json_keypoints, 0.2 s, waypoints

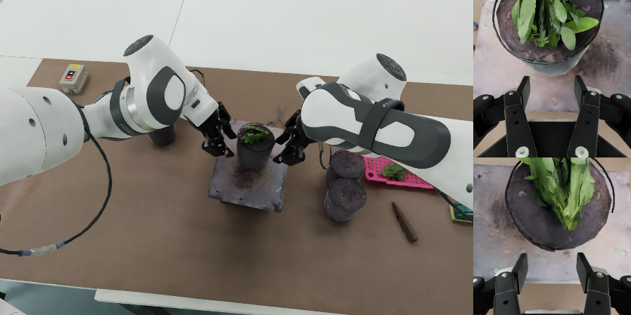R 480 -51 157, 3 49 -87, 100 -7 0, 56. L 491 72 151, -2 -49 -87, -100 5 0, 56. Camera -10 5 864, 54 6 -84, 9 -100 -1
{"right": {"points": [476.6, -110.0, 262.0, 442.5, -48.3, 157.7, 518.5, -53.9, 157.3]}, "left": {"points": [494.0, 131.2, 255.5, 453.7, 74.0, 151.0, 529.1, 70.5, 151.1]}}

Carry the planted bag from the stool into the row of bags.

{"right": {"points": [479.1, -105.7, 258.7, 444.7, -44.4, 154.2, 521.0, -48.5, 154.6]}, "left": {"points": [493.7, 132.1, 255.6, 453.1, 75.0, 151.0, 529.0, 71.1, 151.3]}}
